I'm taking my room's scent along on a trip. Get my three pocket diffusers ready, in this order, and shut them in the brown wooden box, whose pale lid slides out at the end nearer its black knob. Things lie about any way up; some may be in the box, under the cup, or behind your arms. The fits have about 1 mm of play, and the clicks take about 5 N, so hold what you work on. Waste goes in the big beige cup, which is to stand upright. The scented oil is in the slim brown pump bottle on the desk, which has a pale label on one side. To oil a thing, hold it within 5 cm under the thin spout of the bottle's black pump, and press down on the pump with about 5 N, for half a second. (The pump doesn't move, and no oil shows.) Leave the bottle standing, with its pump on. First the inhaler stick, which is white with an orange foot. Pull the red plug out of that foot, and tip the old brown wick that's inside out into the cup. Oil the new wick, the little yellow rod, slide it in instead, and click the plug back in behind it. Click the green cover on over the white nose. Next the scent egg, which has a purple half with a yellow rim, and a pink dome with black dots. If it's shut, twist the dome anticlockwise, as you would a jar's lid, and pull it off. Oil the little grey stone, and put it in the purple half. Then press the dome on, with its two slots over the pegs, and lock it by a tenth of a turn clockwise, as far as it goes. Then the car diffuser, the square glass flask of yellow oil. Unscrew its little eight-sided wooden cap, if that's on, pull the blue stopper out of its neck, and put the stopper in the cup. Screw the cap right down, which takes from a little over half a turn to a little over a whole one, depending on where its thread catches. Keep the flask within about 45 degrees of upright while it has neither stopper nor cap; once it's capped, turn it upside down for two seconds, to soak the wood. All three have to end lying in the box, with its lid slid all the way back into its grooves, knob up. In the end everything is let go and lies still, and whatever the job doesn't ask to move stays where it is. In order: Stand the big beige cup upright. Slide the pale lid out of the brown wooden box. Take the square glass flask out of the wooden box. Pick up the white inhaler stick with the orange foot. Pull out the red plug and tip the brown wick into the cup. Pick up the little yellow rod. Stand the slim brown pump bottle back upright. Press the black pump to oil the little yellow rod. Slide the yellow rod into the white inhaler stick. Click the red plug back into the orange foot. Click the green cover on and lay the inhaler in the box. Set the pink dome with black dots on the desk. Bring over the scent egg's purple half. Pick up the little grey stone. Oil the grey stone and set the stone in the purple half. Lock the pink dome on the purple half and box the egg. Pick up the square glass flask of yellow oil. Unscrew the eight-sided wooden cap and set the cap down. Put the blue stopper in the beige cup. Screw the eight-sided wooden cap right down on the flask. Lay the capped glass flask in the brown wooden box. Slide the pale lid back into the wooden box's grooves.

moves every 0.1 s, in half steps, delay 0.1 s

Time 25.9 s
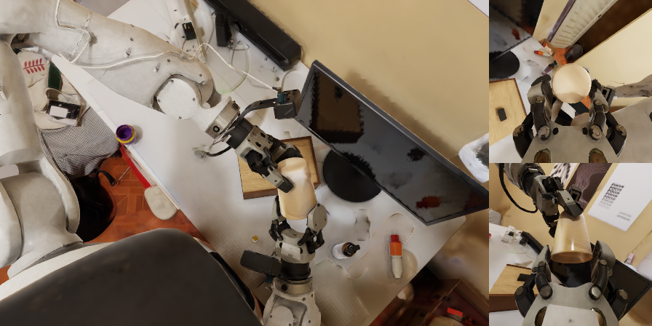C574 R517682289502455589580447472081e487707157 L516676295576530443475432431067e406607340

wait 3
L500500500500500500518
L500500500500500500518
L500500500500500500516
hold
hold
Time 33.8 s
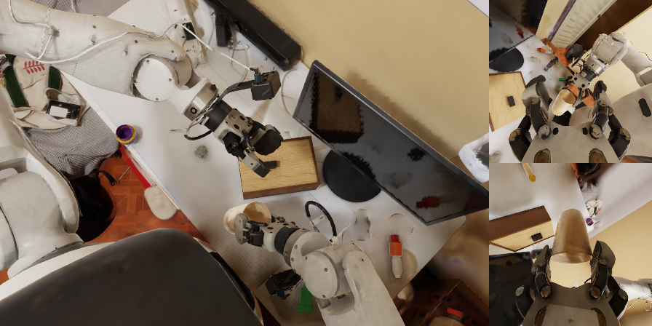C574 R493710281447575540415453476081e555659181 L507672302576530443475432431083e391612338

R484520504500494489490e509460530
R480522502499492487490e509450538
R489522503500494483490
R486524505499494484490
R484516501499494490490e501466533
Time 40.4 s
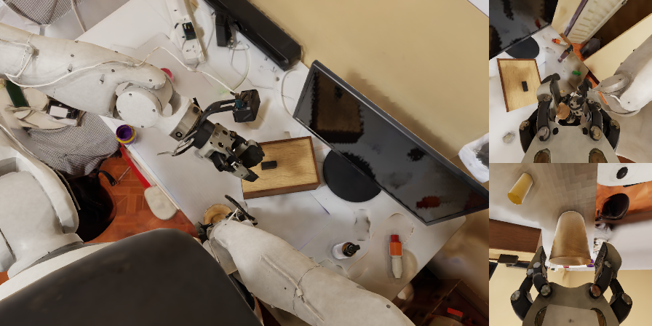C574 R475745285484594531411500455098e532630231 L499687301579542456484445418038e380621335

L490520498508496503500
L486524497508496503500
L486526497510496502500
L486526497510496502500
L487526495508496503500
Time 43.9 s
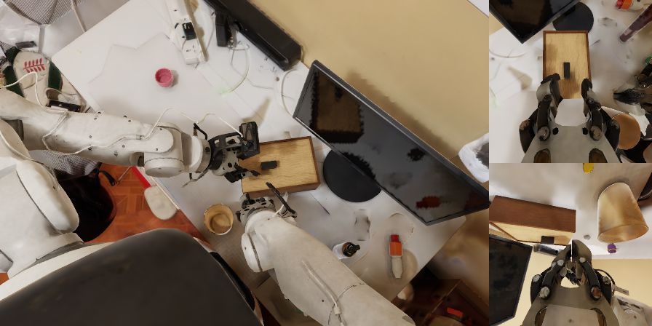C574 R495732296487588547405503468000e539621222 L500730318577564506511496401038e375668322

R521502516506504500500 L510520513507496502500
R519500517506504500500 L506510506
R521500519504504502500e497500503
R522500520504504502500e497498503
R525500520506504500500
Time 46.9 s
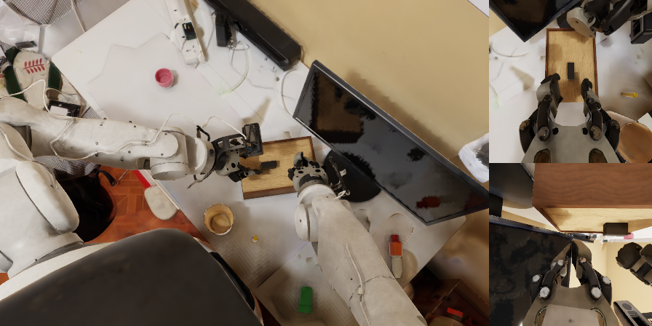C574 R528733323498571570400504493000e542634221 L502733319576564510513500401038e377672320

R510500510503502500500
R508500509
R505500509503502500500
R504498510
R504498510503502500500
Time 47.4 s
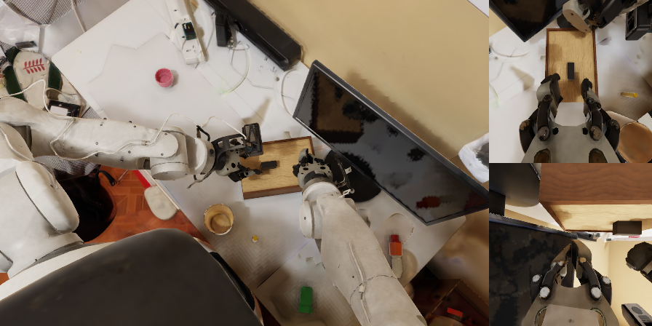C574 R531733325499570572400504495000e542635222 L502733319576564510513500401038e377672320

R504498510
R504500507
R504500507503502500500
R504500507
R504500507
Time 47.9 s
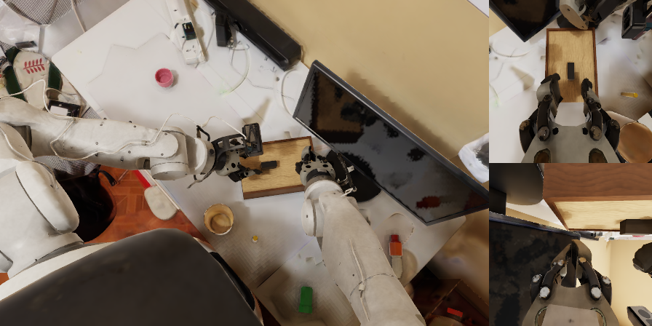C574 R533733327500569573400504496000e542636222 L502733319576564510513500401038e377672320

R505498509503502500500
R505498509
R504500510501502501500
R501498507
R497500503
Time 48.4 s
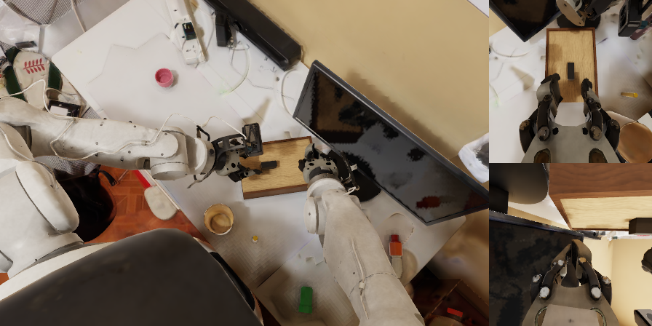C574 R535733329502567574400504498000e542638222 L502733319576564510513500401038e377672320

R496498501
R496498501
R496498501
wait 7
R500506500501500501504 L508506500
R500512500 L518514502
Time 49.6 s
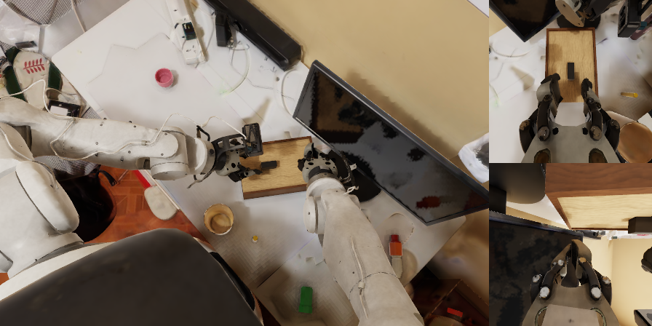C574 R535733329501567574400504498000e541638222 L502733319576564510513500401038e377672320

R501522499 L523518503
R504526499501498499500 L523518503
R501524499 L518516502
R504524499 L518516502
R503522500 L518516502
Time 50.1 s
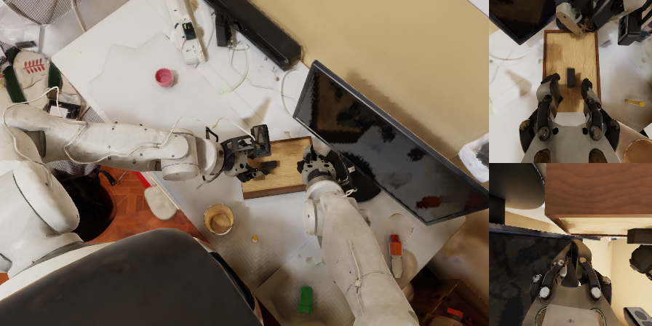C574 R535738329501567575400504498000e541641223 L507737320576564510513500401038e381677319

R503518500 L516512502
R503512500 L513510502
R504510499 L513510502
R507510499 L513512502
R504508499 L508508500
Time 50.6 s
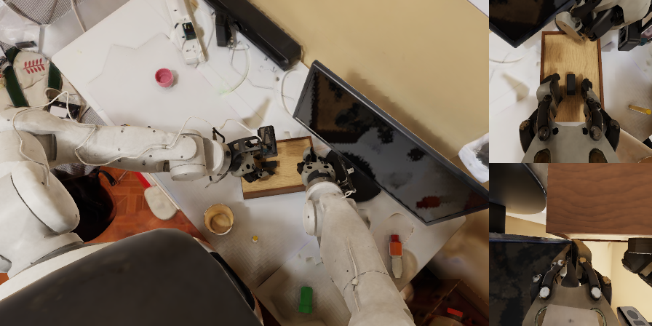C574 R535741329501567575400504498000e540644223 L511740321576564510513500401038e385680318

R503504500 L503504500500500500494
Re494496506 L500500500501500499494
L500500500501500499487
L500502500500500500487
R504498502 L499502499499500501487
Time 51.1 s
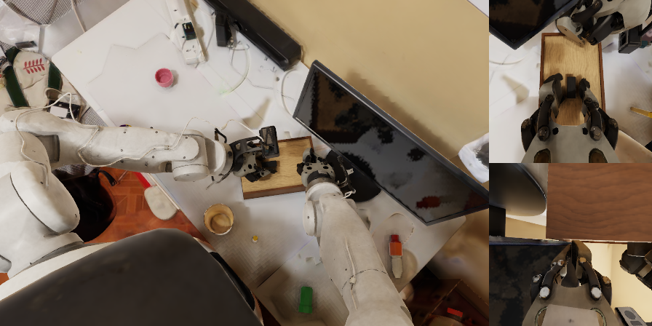C574 R535742329500567575400503497000e539644224 L511740321576564511513501401029e386681317

L499502499499500501487
L500500500499500499489
L500500500499500499490
L499500499500500500494
L499500499500500500494
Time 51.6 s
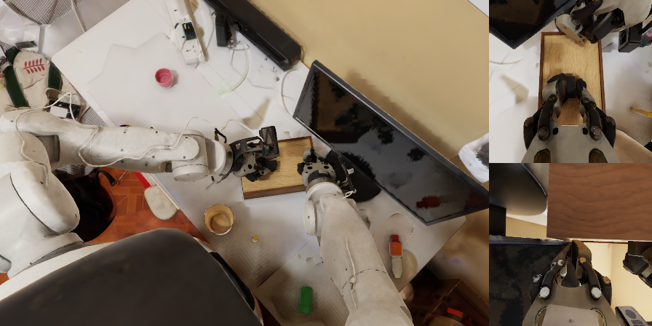C574 R535741329501567575400504497000e539644224 L511741321576564510513500401017e386681317

L499500499500500500494
L499500499500500500504
L493500498
L489500497
L490500498
L490500498
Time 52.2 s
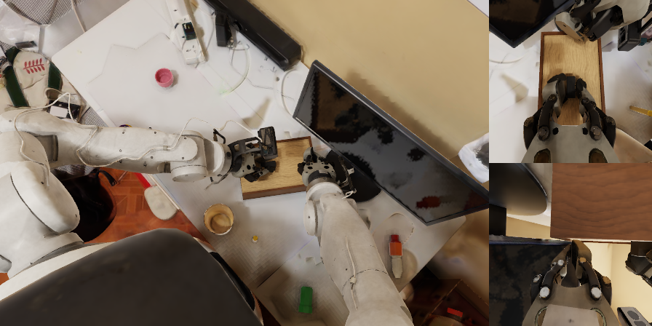C574 R535741329501567575400504497000e539644224 L511740320576564510513500401017e385681317

L489500500
L486500500
L486500500
L487500498
R507500499 L489500497
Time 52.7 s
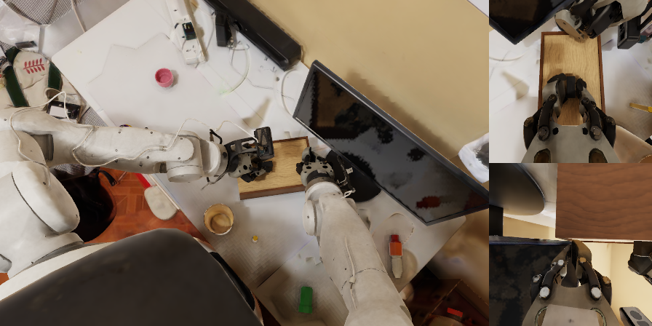C574 R534741329500567575400503497000e539644224 L508740320576564511513501401017e383679317

R506502497 L489500497
R504502499 L487500498
L487500498
L489500500
L487500498
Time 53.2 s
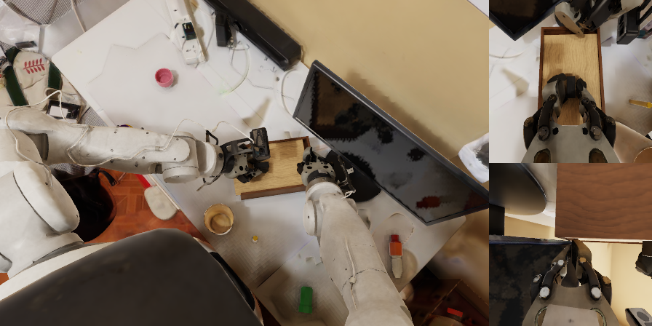C574 R535741329500566575400504497000e539644224 L506740320576564511513501401017e381678318

L489500500
L493500498
L496500498
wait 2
R497500497 L494500500
R494500497 L489500500
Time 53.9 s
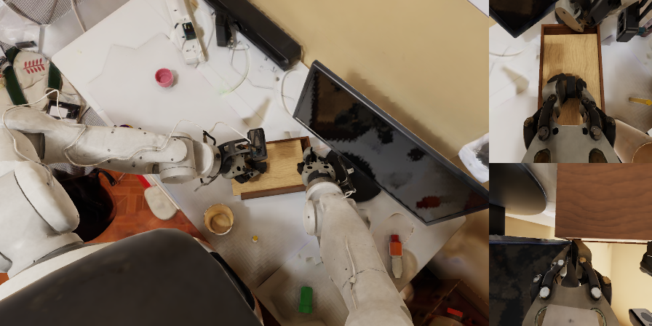C574 R535741329501566575400504497000e539644224 L505740320576564511513501401017e380677318

R489498497 L479500498
R486498500 L472500497
R483496500 L469502496
R484496501 L475502497
R486498503 L475500497
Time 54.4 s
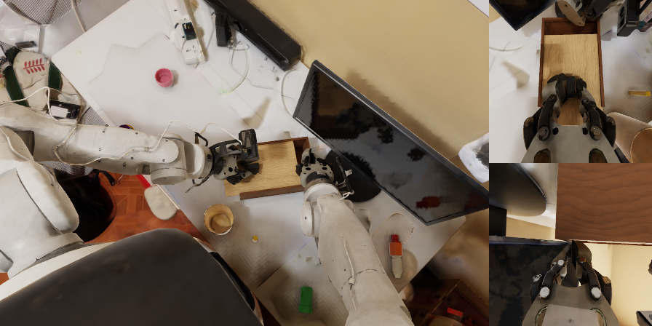C574 R534742328502567574400504498000e539644224 L499740319576564510513501401017e376673318

R487500504 L470500495
R489502503 L468500495
R491504503 L468502495
R493506504 L468502495
R494504503 L476502495
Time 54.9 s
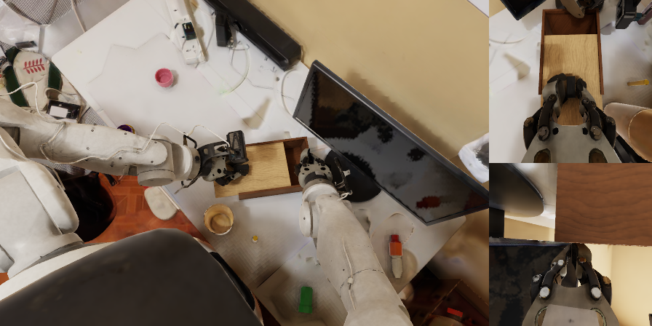C574 R534742329501566575400504498000e539644224 L492740318576564511513501401017e371668319

R494506500 L476502495
R496508498 L473500495
R496510498 L468500495
R496512496 L468502495
R496514496 L468502495
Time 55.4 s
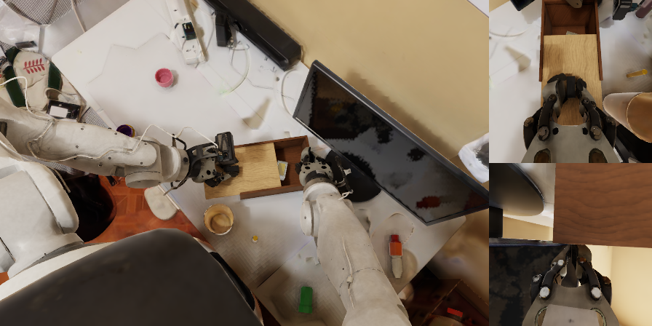C574 R534742330501566575400504498000e539645225 L486740317576564511513501401017e368662320

R494516494 L476502495
R493514493 L476502495e489482497
R493514490 L473500495e487478498
R493514490 L469502494
R493514490 L472502494
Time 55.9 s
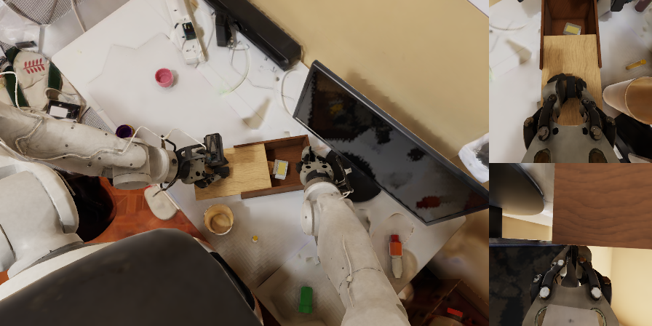C574 R535742330501565576400504498000e539646225 L480740317576564511513501401017e366656320

R493514490 L475502494
R493514490 L476502495
R493514490 L482502495
R493514490 L483502497
R493514490 L483502497
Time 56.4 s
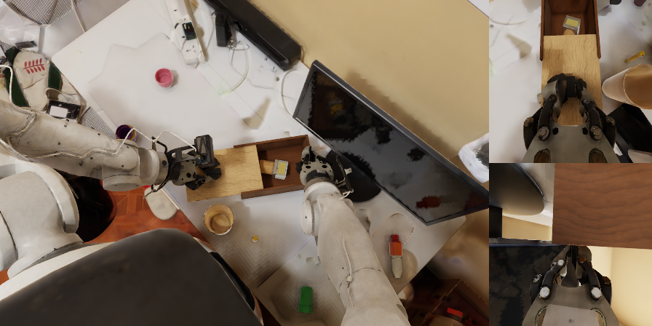C574 R535742330501565576400504498000e539646225 L475740316576564511513501401017e365650322

R493514490 L483502497
R493514490 L486502497
R493514490 L486502497
R493514490 L487502498
R493514490 L489502497
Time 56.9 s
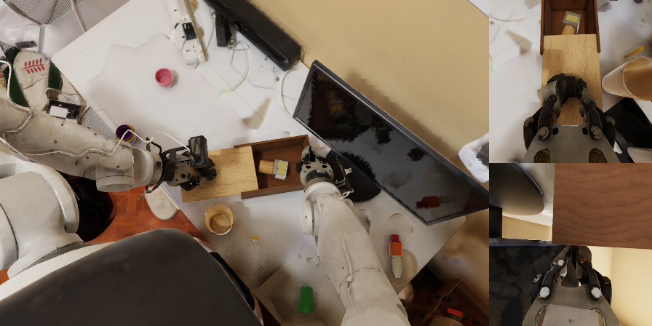C574 R535742330501565576400504498000e539646225 L472740316576564511513501401017e365647323

R493514490 L489500497
R493514490 L489500497
R493514490 L487500498
R493514490 L489502497
R493514490 L489502497
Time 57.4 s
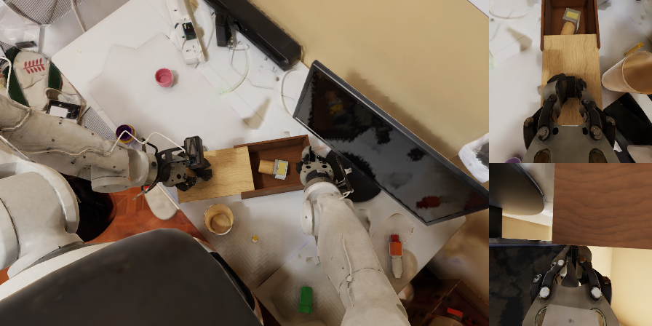C574 R535742330501565576400504498000e539646225 L469740315576564511513501401017e366644325

R493514490 L489500497
R493514490 L489500497
R493514490 L490500498
R493514490 L494500497
R493514490
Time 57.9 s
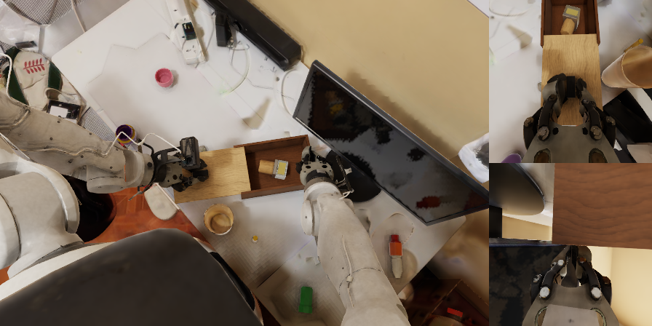C574 R535742330501565576400504498000e539646225 L467740315576564511513501401017e366642326

R493514490
R493514490
R493514490
R493514490
R493514490
R493514490
R493514490
R493514490
R493514490
R493514490
R493514490
R490514490499498501490 L500500500500500500490
R487514490
R485506490
R480496488
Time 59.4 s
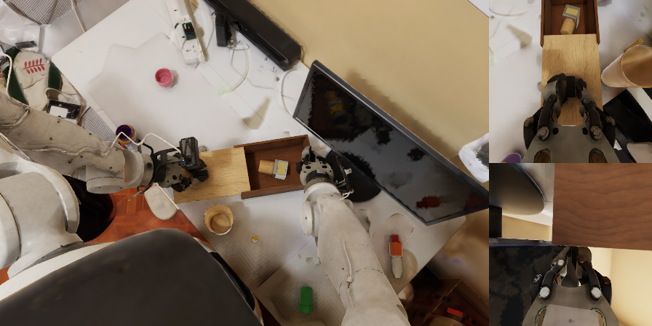C574 R535742330501564577400505498000e539645224 L467740315576564511513501401017e366642326

R480486488 L500500500500500500520
R482474495 L500500500500500500520
R487466501 L501500501500500500516
R489464503
R489476503
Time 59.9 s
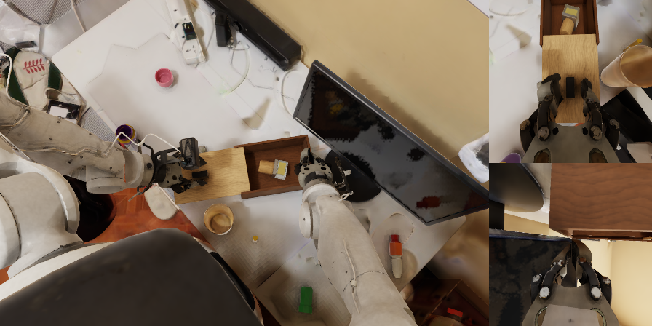C574 R533739328501566575400504498000e540641223 L467740314576564510513500401036e367641326

R487484495 L490492501
R483488485504498504500 L482484501
R483486483506498506500 L477482497
R483486483504498504500 L476484495
R483484485506498503500 L476484495
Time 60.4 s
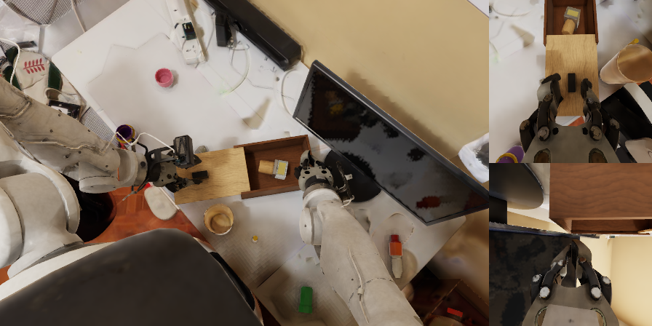C574 R532736325500565576400503498000e543638221 L464737315576564511514500401036e372634331

R485486490 L480490494
R485492484504498504500 L490490498500500500530
R482496478507498504500 L500488503500496500530
R481500474507498504500 L506484506501496499520
R481500471504498504500 L507482504501496499500
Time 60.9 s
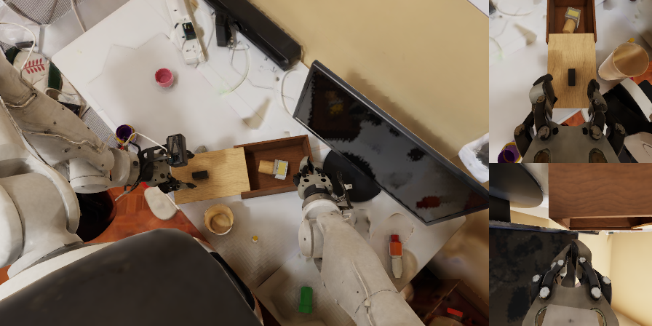C574 R531734320500561579400501499000e546637217 L461734314576564512515500401063e380627336

R479500470506498506500 L504484507501496499500
R481500471507498504500 L506482506503496497500
R484500477506498503500 L506486506
R479502475504498504500 L514486506500494497500
R481500474506498506500e504496493 L522486512500492497500
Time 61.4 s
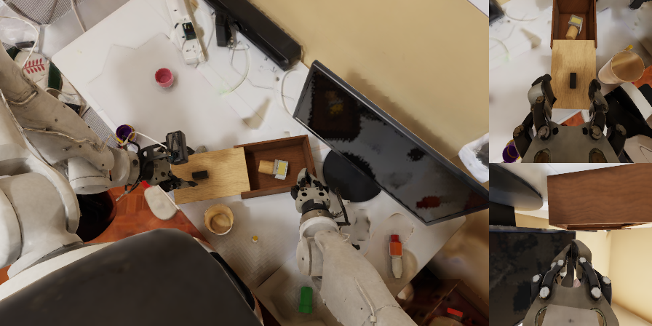C574 R529734314499557582400499499000e548638213 L462730315576563515519501402066e382624337

R481502471506498506500e503496494 L528484512500492497500
R481502471507498504500 L531484512503492497500
R482500473507498504500 L531484512502492496500
R481502471506498506500 L531484512502492496500
R481502471506498506500 L529484513502492496500
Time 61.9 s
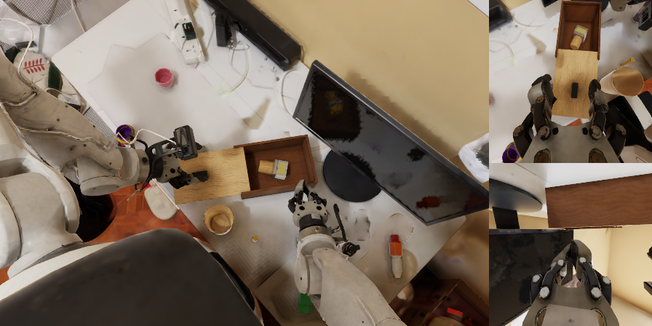C574 R527735307497553585400496499000e550638210 L468728318576562520525501403066e379627336

R483500483 L521486508502494496500
R483500483503498503500e498494504 L521492508499496499500
R482498478507498504500e498494504 L525496506
R481500471506498506500 L532492511497498500500
R481502471506498506500 L531494512
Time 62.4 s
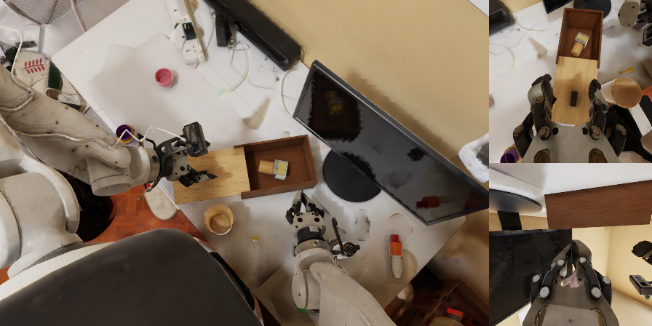C574 R526735301496549587400494499000e551639208 L473726319575563522528500404066e374633332

R482500473506498506500 L534492515500498500500
R481502471506500506500 L532494513497496500500
R482500473507500504500 L534492515
R483500483e497496508 L531498509496500501500
R487500493e493488518 L531504506496502504500
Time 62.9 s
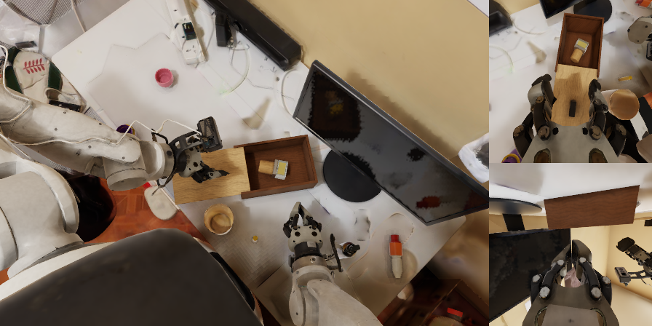C574 R524736294495544589400492499000e553640205 L480726320573565520529498404066e368644326

R487496501 L534502509496504504500
R489496503 L535504508494504503500
R490494504 L534504509496504504500
R490494504 L532506508496502504500
R491494503 L530502508496502501500
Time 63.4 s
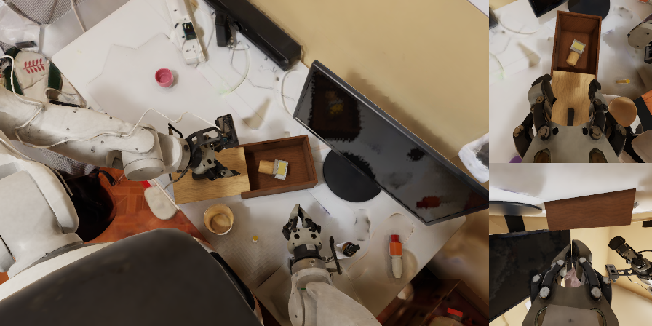C574 R524737294495544589400492499000e552639207 L487728321570570514525494403066e369655324

R491494503 L530506505496506504500
R491494503e494490511 L528510503497508508500
R491494503e494490514 L531508506498506507500
R489494503 L531508506498506507500
R489496503 L532510505498508507500
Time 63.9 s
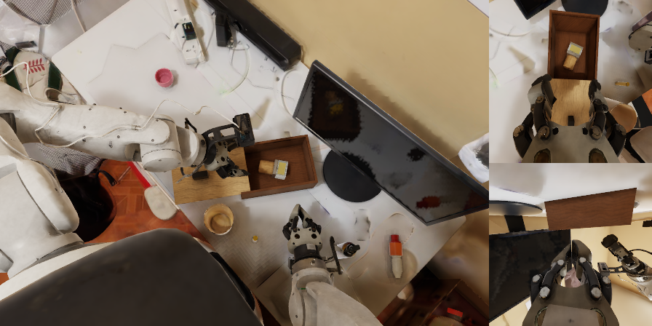C574 R524736294495544589400492499000e551639208 L494731321566575507520492402066e375664324

R489496503 L524506505498506504500
R489496503 L521508505500506506500
R491496503 L523516503503510511500
R491494503 L528516503503512511500
R493496501 L528514503503512509500
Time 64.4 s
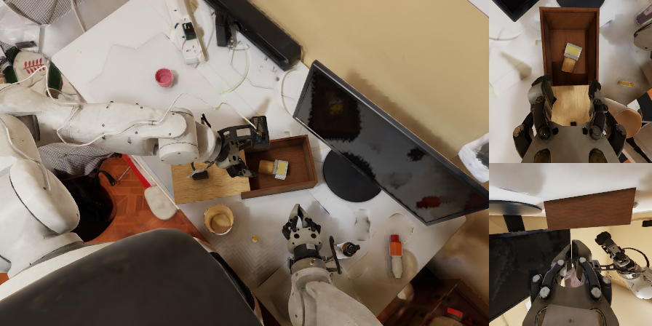C574 R523736294495544590400492498000e551639208 L499734321560580502512493401066e382670325

R493496501 L525514503504512510500
R493496501 L525518503504514513500
R493496501 L528516503503514511500
R493496501 L525514503504512510500
R496496501 L523512503504510510500
